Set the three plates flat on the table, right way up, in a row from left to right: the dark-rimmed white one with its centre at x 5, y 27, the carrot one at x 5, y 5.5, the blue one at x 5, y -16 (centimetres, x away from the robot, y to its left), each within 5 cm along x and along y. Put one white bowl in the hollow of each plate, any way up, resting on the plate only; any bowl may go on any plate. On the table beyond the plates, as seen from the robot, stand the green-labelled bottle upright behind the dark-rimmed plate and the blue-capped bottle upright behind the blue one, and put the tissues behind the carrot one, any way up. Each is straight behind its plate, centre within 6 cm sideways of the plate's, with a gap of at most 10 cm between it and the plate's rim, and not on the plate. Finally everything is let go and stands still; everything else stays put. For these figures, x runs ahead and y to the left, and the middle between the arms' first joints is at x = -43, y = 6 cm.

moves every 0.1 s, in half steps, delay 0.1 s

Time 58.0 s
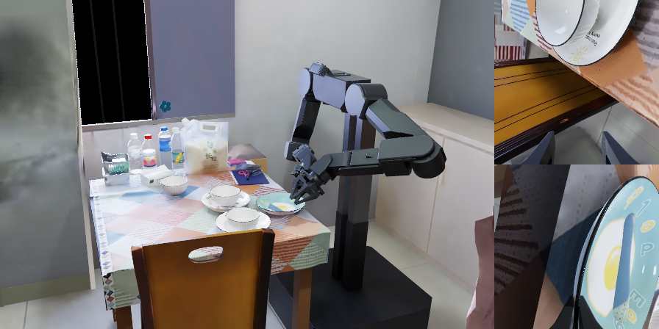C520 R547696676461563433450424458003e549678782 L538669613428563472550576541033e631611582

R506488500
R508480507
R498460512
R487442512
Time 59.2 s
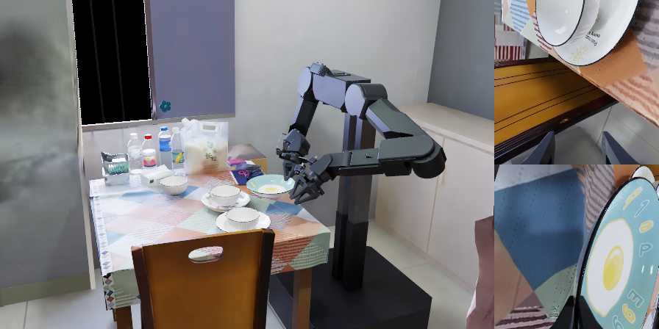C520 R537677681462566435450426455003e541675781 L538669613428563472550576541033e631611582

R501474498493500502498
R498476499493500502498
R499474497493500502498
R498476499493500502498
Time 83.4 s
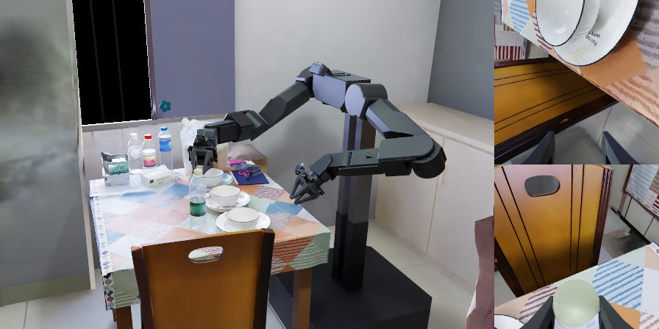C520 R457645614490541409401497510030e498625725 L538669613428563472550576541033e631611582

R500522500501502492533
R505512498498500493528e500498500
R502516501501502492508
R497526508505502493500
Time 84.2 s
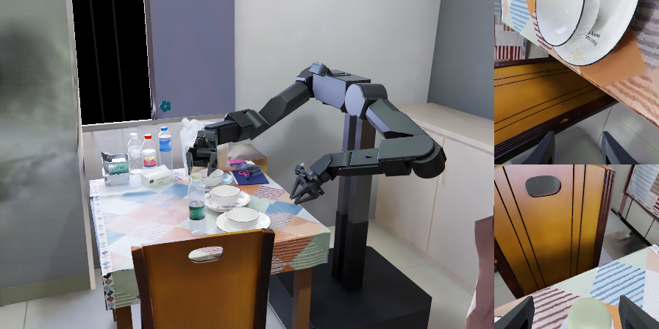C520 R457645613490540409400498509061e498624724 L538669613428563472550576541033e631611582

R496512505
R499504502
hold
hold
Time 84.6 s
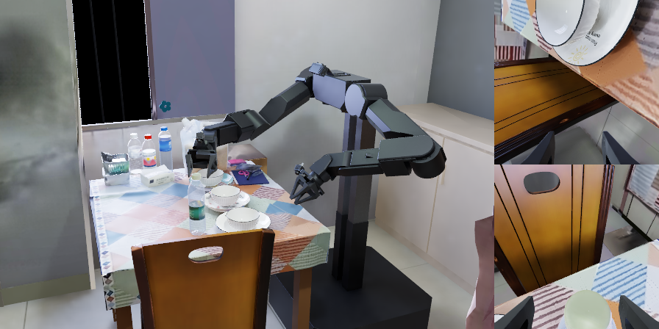C520 R457647613490540409401499510061e498625725 L538669613428563472550576541033e631611582

hold
R503492516
R504486531
R498470557497504503500
R490458573496508505500
R481458587492524505489
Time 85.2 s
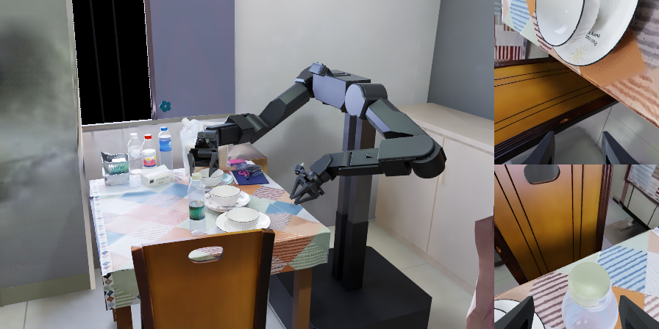C520 R458647620489544411401501512061e498632731 L538669613428563472550576541033e631611582

R468466593493542506489
R465472602495550507494e526568575
R449468609495556509500e524554562
R442464611496558511500
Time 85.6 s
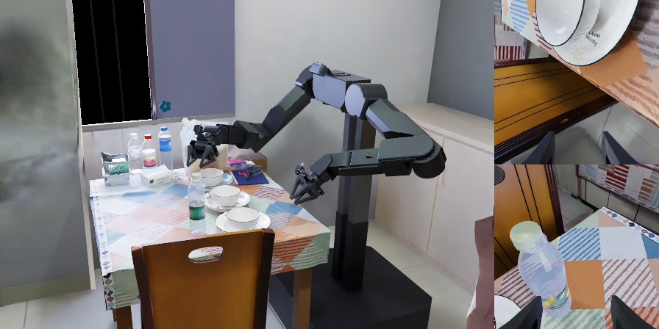C520 R449646640461543419411502545049e502646745 L538669613428563472550576541033e631611582

R441466608495560507500
R447472604498558506500
R441474608498560506500
R442474611498560506500
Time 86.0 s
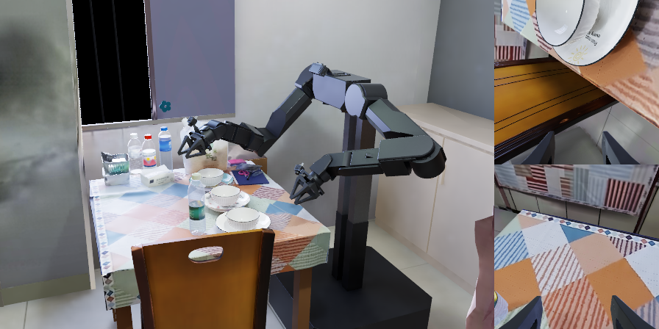C520 R436643662428542445440500580049e507652750 L538669613428563472550576541033e631611582

R446480612499560504500
R454480613499560504500
R458484615499562504500
R461490613499562502500
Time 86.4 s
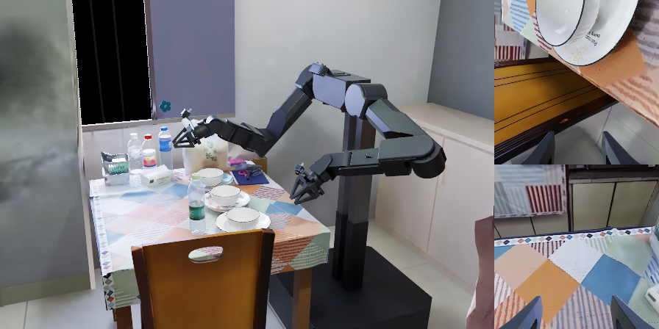C520 R425640687410540484482499598049e507653750 L538669613428563472550576541033e631611582

R466496611500562500500
R471488609500562500500
R475484610498560499500
R478488613500560500500
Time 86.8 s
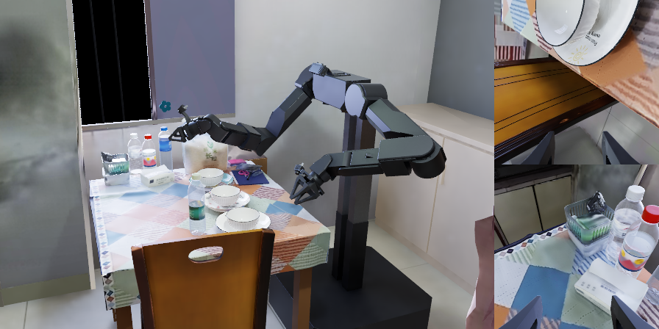C520 R419640713412540526528500596049e506651749 L538669613428563472550576541033e631611582

R481492617500562500500
R482496615501560498500
R481494610501558498500
R479500592501542498500
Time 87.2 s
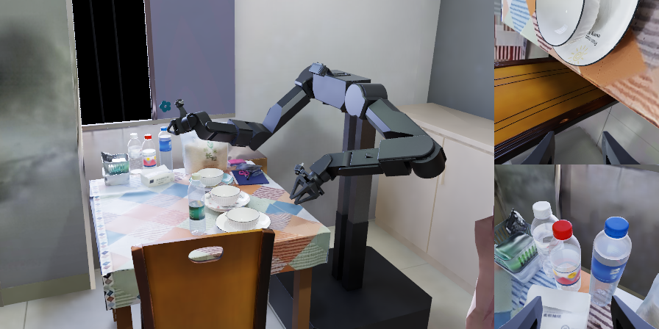C520 R416639736431540561566501575049e501645748 L538669613428563472550576541033e631611582

R475506574501528496500e483472489
R476510559503516499500e492486493
R477522540496506494500
R487506512
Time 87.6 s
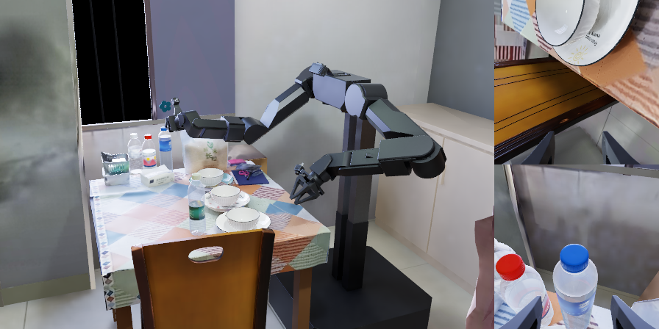C520 R412641751443540572578500562049e498640747 L538669613428563472550576541033e631611582

R493492506
R497486503
R497488503
R497488503
R497488503
R497492503
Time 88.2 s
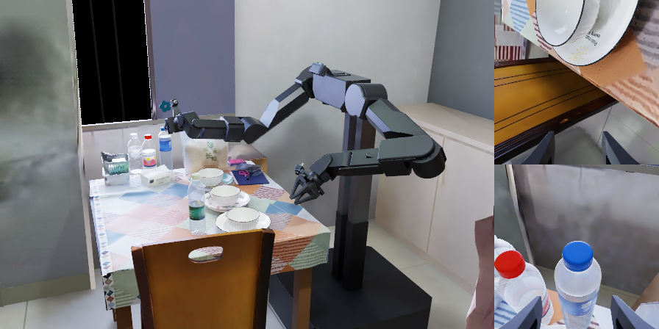C520 R411642751443541571578500562049e498639747 L538669613428563472550576541033e631611582

R497496501
R499498502
hold
hold
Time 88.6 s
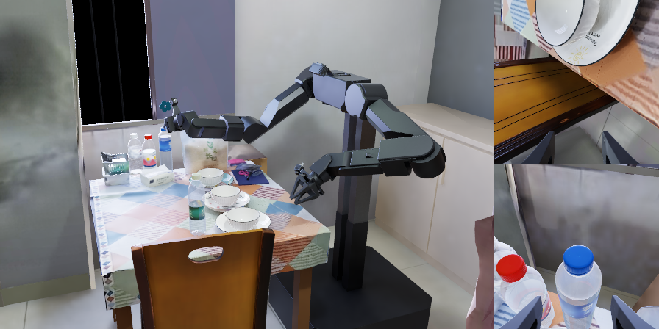C520 R411641751443540572578500562049e497639747 L538669613428563472550576541033e631611582

R491506512
R483512524
R475522540
R469526555
R471526557
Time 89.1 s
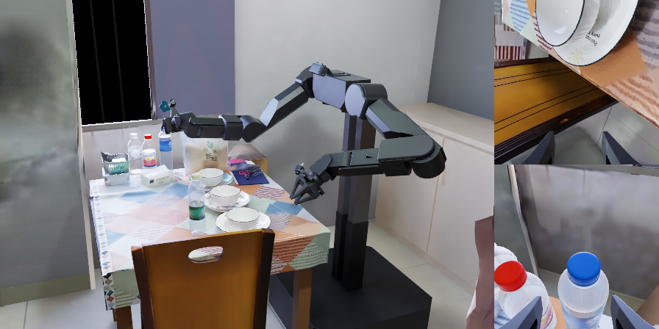C520 R407643755442540571577501563049e496638748 L538669613428563472550576541033e631611582

R473526550
R482520532
R490514522
R495508513501502498460
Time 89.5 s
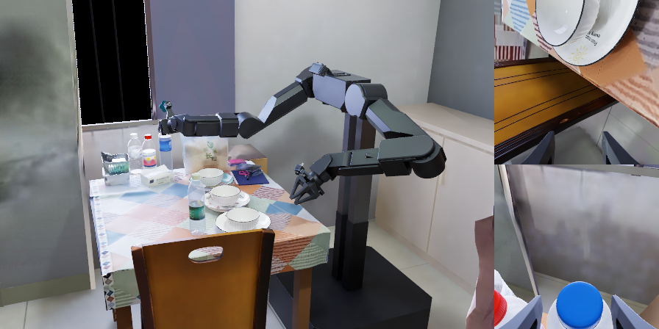C520 R402647762443540572578500563049e495635749 L538669613428563472550576541033e631611582

R500504511500502500460
R499502508500502500465
R499502508498502499471
R500502506498500499471
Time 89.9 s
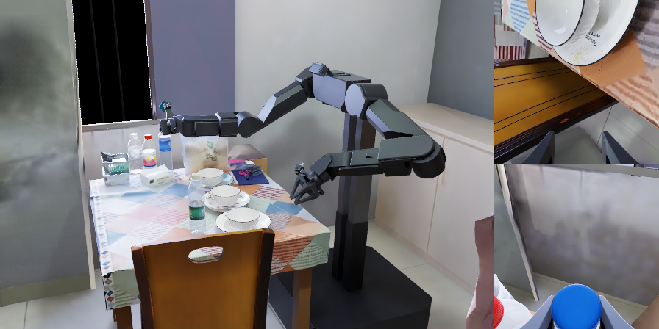C520 R401647763443539572578500562030e494634749 L538669613428563472550576541033e631611582

R501502504500500500471e503506497
R505484508
R509470503
R509448505
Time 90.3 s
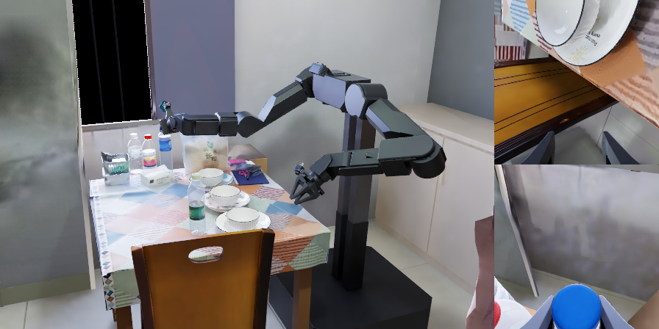C520 R402647764444543571579499562030e494635750 L538669613428563472550576541033e631611582

R507426511506500507490
R500402517505500510490
R494372521505498515490
R492362523505498515490
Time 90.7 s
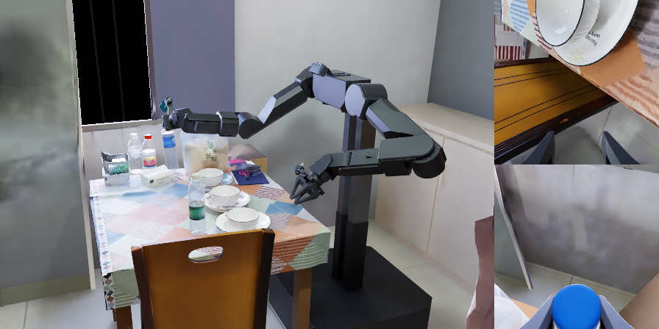C520 R405642766447547571579496561030e494635754 L538669613428563472550576541033e631611582

R492360521506500517490
R495384513505500515490
R497410508504498512490
R499442502503498510490
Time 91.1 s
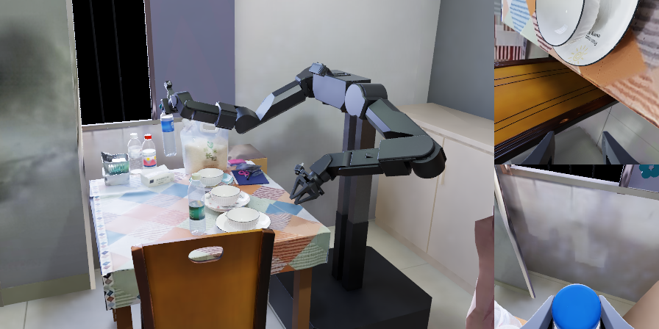C520 R404625769446545571579498561030e492631759 L538669613428563472550576541033e631611582

R499456502505500510490
R498460499505500508490
R498460499505500508490
R498460499505500508490
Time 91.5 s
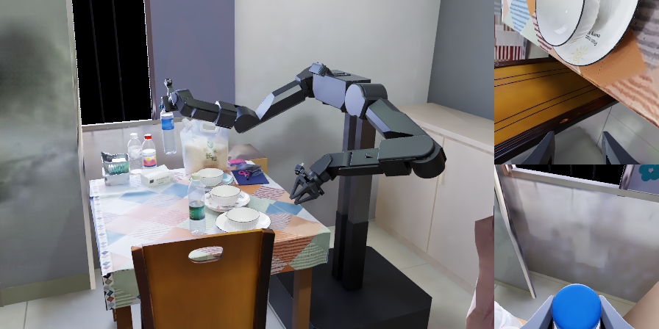C520 R404624770445545571579498562030e491630760 L538669613428563472550576541033e631611582

R499462497505498508490
R498470499502500507490
R499480502
R499490502e502504494
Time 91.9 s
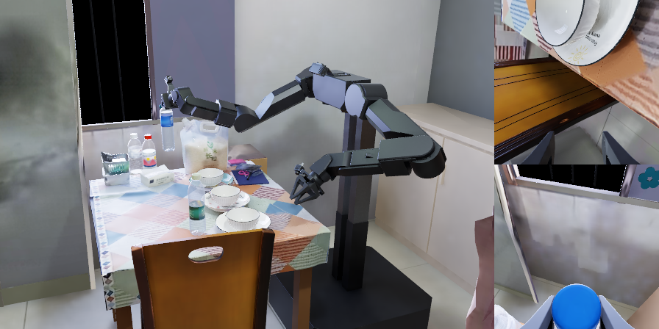C520 R404620769444542571579500562030e491629759 L538669613428563472550576541033e631611582

Re504508495
R501508496
R502508490
R501506492
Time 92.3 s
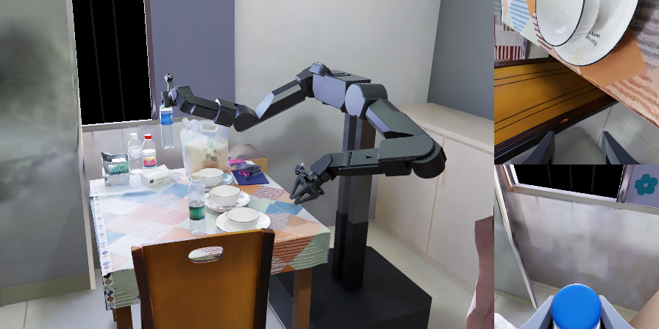C520 R404618771444540573579500561030e491629759 L538669613428563472550576541033e631611582

R500506494
R500506494
R500504494
R500502494
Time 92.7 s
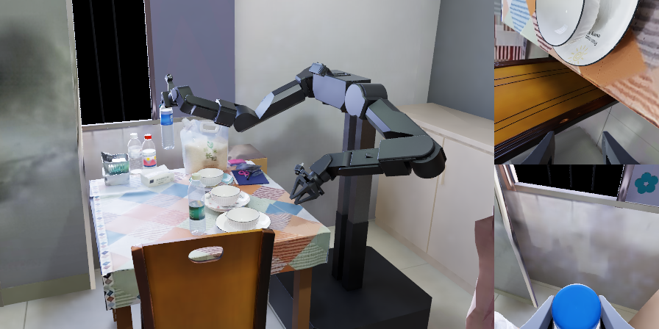C520 R404618770444541572579500561030e491629759 L538669613428563472550576541033e631611582

hold
hold
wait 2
R504496484502492501490
R507494469502486501490
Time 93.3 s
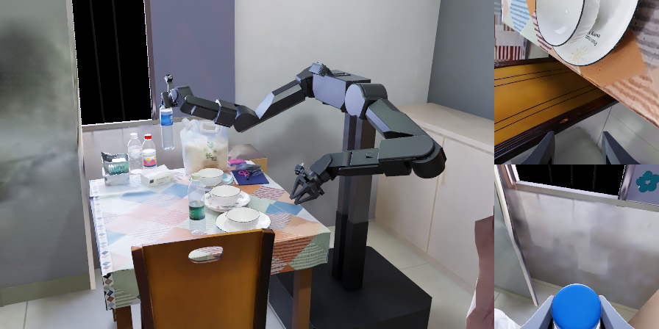C520 R404619769443541571578499563030e492631759 L538669613428563472550576541033e631611582

R516488444499478502490
R518480421501472503490
R524470394501462504490e523540466
R527470380501456504490e526542458
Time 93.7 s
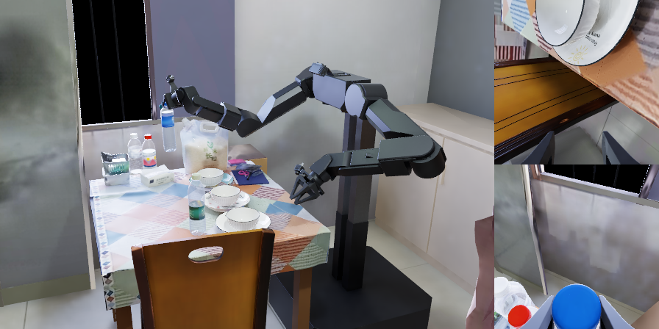C520 R407617755431541559563497577030e495636757 L538669613428563472550576541033e631611582

R533484374494454504490
R532494382495454502490
R533506386499454504490
R532516378499452504490e533540469
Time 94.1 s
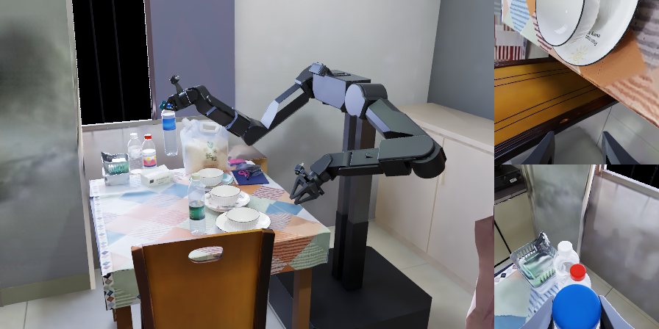C520 R412615735417541537540499592030e499643751 L538669613428563472550576541033e631611582

R535530374499452502490e535540468
R534540378496454499490
R527544403500462500490
R523546419499466502490
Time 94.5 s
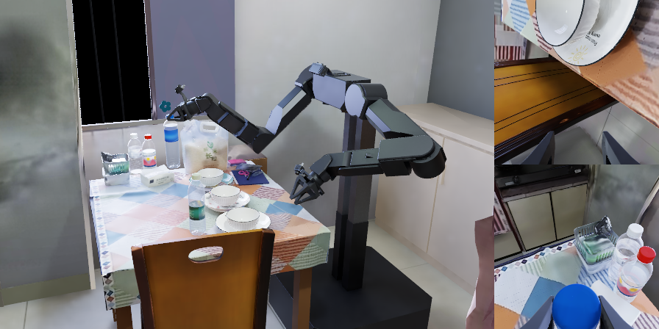C520 R417622711409541508508499600030e506651747 L538669613428563472550576541033e631611582

R517564442500478500490
R514580462499488497490
R508586479499492496490
R502588488502496494490e519522518
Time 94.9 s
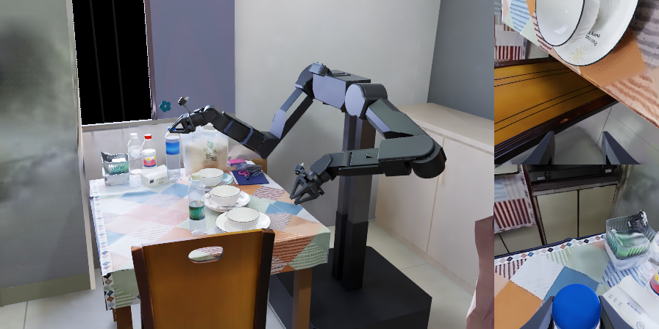C520 R420633702408538495495500600030e512657747 L538669613428563472550576541033e631611582

R500570494502498494490e508512518
R497552497506498496490
R491538512
R491540512
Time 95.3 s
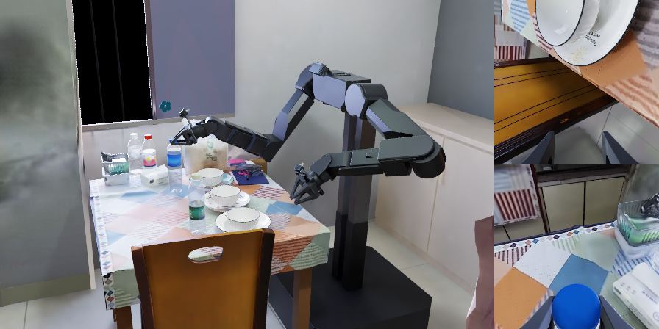C520 R421643699408539492492501600030e515660748 L538669613428563472550576541033e631611582

R493534512503502497533
R496524511502502494533
R494514511501502496528
R494516511501502496508
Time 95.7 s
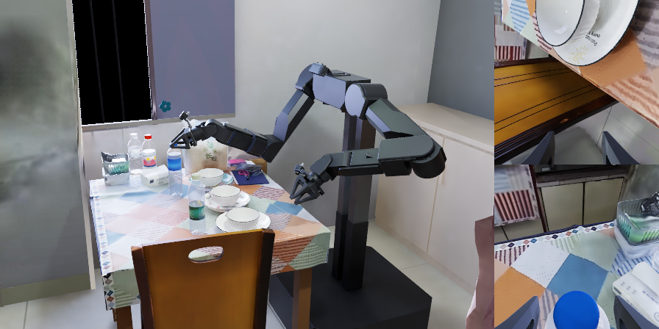C520 R421645699408538493492500600057e516661748 L538669613428563472550576541033e631611582

R497520509502500494500
R497520509502500494500
R496520511
R497516508
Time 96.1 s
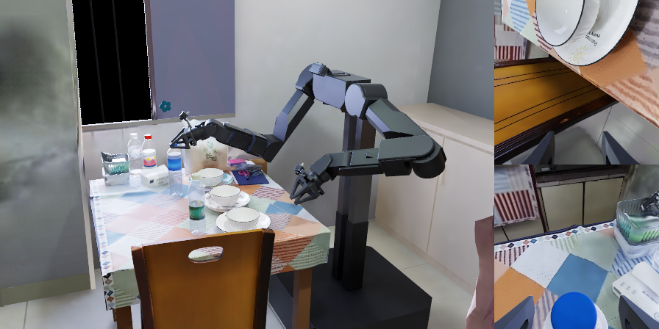C520 R421645700408539493493501600061e515661748 L538669613428563472550576541033e631611582

R499516502
R499512502
R499510502
hold
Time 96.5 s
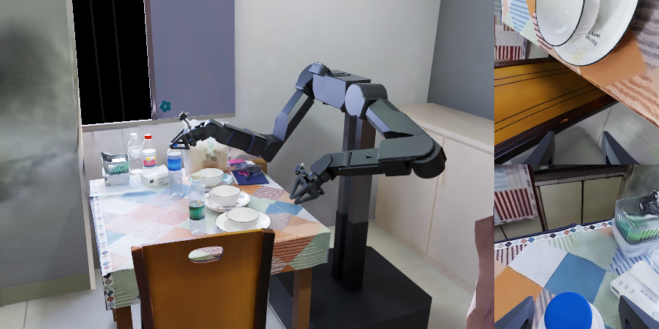C520 R420646700408539493493500600061e515661749 L538669613428563472550576541033e631611582

hold
hold
hold
R517492500
R532486501
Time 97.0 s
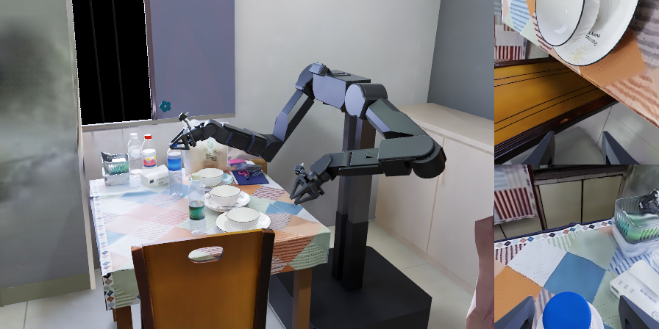C520 R420647700409540493493500600061e515661749 L538669613428563472550576541033e631611582

R547468505
R554456509
R532444524500500506539
R510442536501498504539e481490536
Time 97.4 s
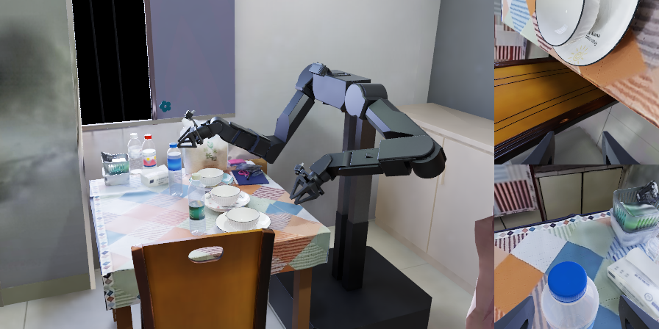C520 R428645701410543493492500600068e517663752 L538669613428563472550576541033e631611582

R488440562501500504525e473482552
R478436573501500504506
R482456566
R486482563499500504500
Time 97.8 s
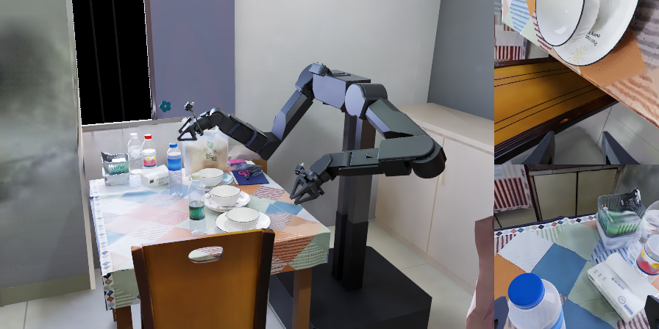C520 R426638712411544494492497600099e514661761 L538669613428563472550576541033e631611582

R491510559501498498500
R492526563502498494500
R492530563507496488500
R492526563511494483500
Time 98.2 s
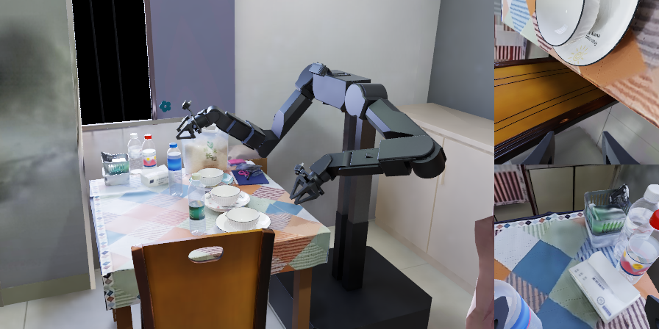C520 R424642723413549492488496599099e514660770 L538669613428563472550576541033e631611582

R487526553512494479500
R481532546515494478500
R469558527519490466500
R457572518524486458500
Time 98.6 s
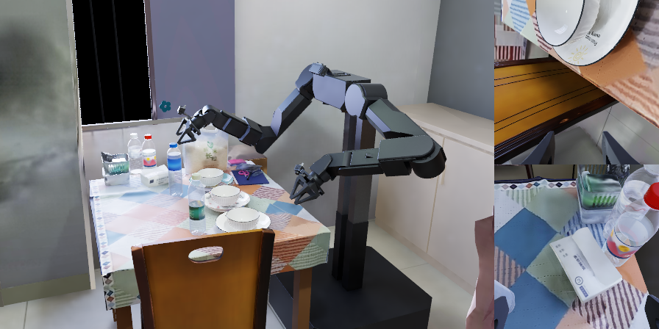C520 R421652732426567491478488597099e510655778 L538669613428563472550576541033e631611582

R449586507527486455500
R451598495527488455500
R461592496520490463500
R470580500513494471500
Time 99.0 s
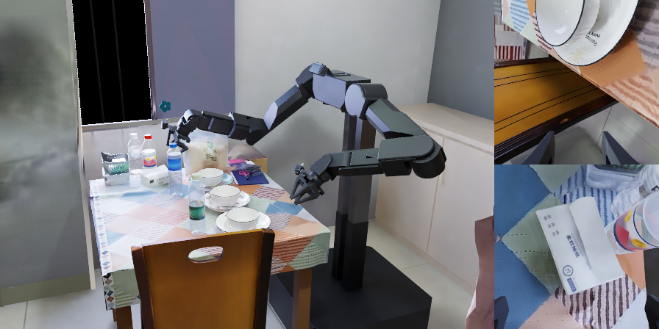C520 R412666734446584498465479591099e502646778 L538669613428563472550576541033e631611582

R482564496505496485500
R489550494500498494500
R500528487
R504512482
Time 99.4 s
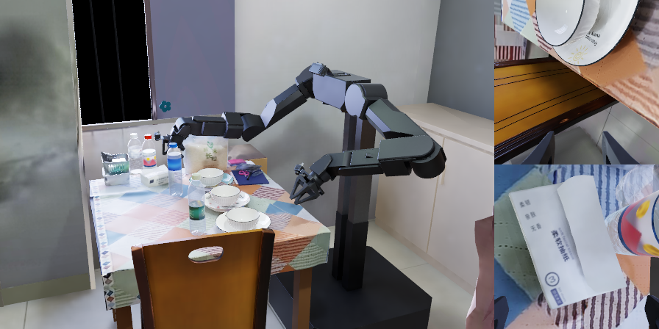C520 R408676738454589502462478590099e499641776 L538669613428563472550576541033e631611582

R504502478
R504502476
R504502476
R504502476
R503500480
